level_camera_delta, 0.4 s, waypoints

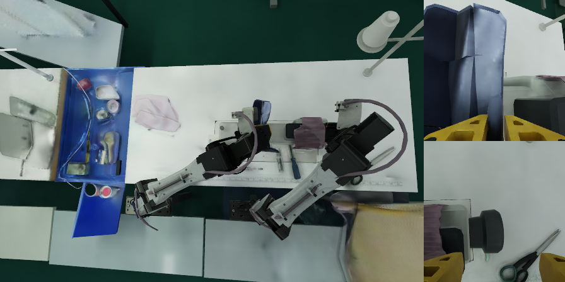R 276 813 146, 25 84 48, 97 -24 -8, 50. L 45 866 161, 49 66 57, 83 -56 -7, 9. Camera 1151, -14 98 14, 99 14 0

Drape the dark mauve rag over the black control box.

R513477496514505500501 L523521499498499505491
